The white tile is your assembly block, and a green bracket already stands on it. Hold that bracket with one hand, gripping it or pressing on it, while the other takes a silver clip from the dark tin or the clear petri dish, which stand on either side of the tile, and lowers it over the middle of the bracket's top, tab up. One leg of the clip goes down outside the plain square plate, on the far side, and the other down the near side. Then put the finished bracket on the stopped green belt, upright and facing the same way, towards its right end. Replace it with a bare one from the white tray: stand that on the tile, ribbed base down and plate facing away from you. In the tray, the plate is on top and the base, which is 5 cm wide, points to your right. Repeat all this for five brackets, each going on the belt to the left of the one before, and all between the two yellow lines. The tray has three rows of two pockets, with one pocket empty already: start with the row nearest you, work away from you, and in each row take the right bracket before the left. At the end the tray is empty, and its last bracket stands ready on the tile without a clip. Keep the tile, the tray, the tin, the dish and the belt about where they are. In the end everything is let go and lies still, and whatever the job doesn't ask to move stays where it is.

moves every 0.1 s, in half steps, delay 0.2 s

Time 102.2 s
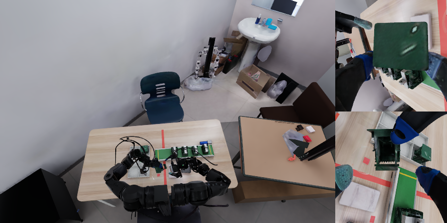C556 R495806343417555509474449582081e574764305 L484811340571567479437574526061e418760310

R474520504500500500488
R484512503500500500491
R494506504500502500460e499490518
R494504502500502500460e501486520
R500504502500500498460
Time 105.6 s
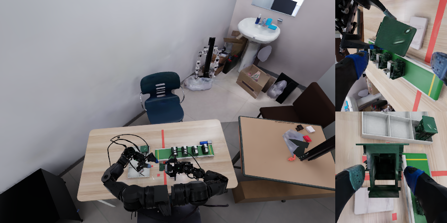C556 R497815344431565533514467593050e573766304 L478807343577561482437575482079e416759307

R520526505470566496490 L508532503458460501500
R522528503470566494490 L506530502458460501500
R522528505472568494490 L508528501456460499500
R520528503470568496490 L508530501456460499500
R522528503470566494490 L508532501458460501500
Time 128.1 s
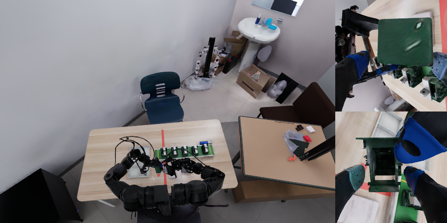C556 R490811344418557509474449582050e570765312 L484811341572567481438574526080e417760310

L498502496
L498502498
L476484506
L455464513
R514500501494516500490 L449464519490482497500
R530500502486532499490 L457478515478468495500
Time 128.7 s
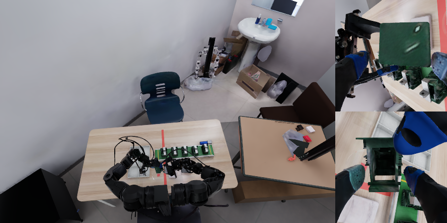C556 R490811344418557509474449582050e571765310 L480808340571567478438574525080e416759308

R536512504478550495490 L462500505470462496500
R529522510474564492490 L470508502468460496500
R524526506472568494490 L474512500466456496500
R524526504470568494490 L476514498464454496500
R524526504470566494490 L476516496464456496500
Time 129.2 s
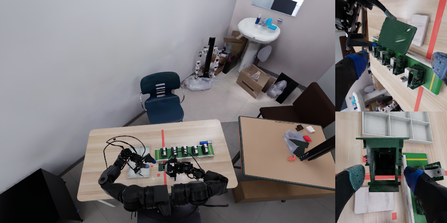C556 R497815344431564534514466593050e573766303 L473804342580558488440579486080e412756303

R522524505472566494490 L478516497466456494500
R524526506472568494490 L478516499466456494500
R522526503472568496490 L478516497464456496500
R524528504470568494490 L478516497464456496500
R526528504470568494490 L480514495464458496500
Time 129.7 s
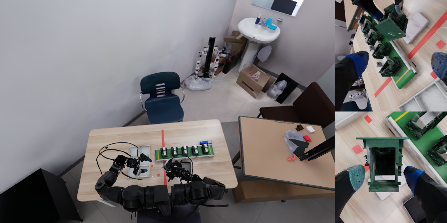C556 R502821343462578549566486574050e567773297 L468807343585552504460569440080e409755295

R526528506472568494490 L480516493464458496500
R528532504470568494490e435536480 L480514495466456494500
R524534504474562494490e429536477 L478516493464456494500
R522540499474558494490 L480516493464458496500
R510550495480538495490 L480516493466460496500
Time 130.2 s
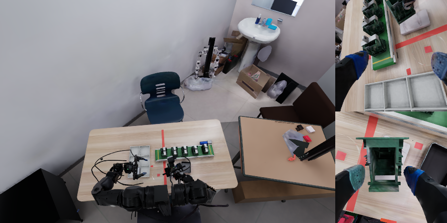C556 R505826344494591541597495525050e555781294 L464810344583551522496546411080e407753288

R502554496490520497490 L480514493466460494500
R502542500498510498490e458512469 L480516493464458496500
R504530496e462510465 L480514493464458496500
R501518492496502500526 L482514493464458494500
R504510498498500498526 L480514493466458494500
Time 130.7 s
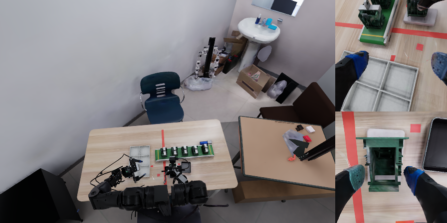C556 R505836343503594533600495507050e544785291 L458814344574556537534515407080e405750283

R504506502500500498522 L488508495480478499500
R502504500500500500505e487502487 L496502496494496502500
Re487502487
R502504496
R502502496
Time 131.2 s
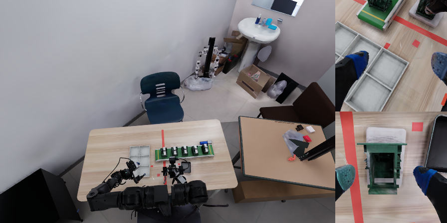C556 R505837343503594533600494507075e542785288 L455816344569560541551501414080e404748282

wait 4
R502474498504496500500
R502444500508490501500
R502428502514488501500
R498426500514488501500e498498470
R522432497524496502500e502494438
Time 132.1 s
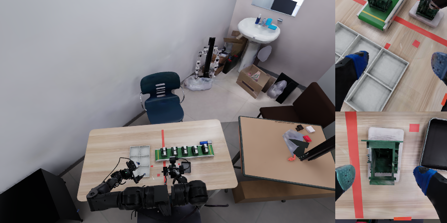C556 R506828343501593538599494512075e544784284 L455815344569560541551501414080e404747282

R542436499536506506500
R568444499544512503500
R576446499550516503500e527458400
R578450497550518503500e509450394
R577454493546520505500
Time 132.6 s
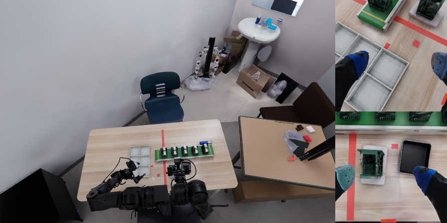C556 R518814343503575567600492505075e549780270 L455815344569560541551501414080e404747282

R546472495526512502500
R516494495506502498500
hold
R498496504e492500497
R498498502e492502497
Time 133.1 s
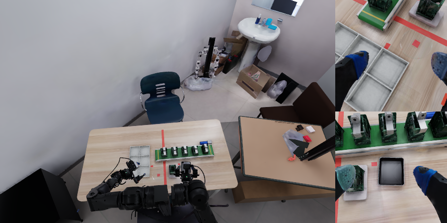C556 R528810341508560579600494495075e551772257 L455815344569560541551501414080e404747282

hold
hold
hold
hold
hold
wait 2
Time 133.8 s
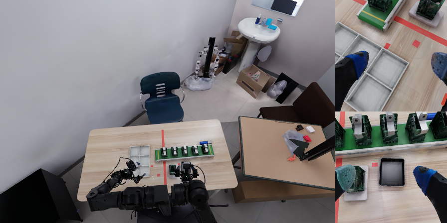C556 R527810342507560580600494496075e551772256 L455815344569560541551501414080e404747282

hold
hold
hold
hold
hold
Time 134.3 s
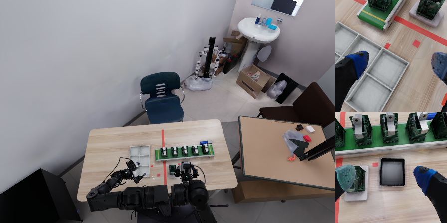C556 R527810341507560580600494496075e551772256 L455815344569560541551501414080e404747282

hold
hold
hold
hold
hold
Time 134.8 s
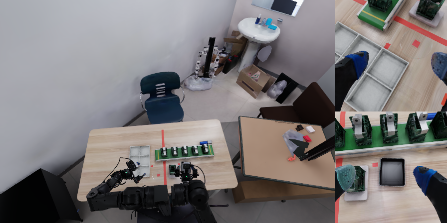C556 R527810341507560580600494496075e551772256 L455815344569560541551501414080e404747282

done
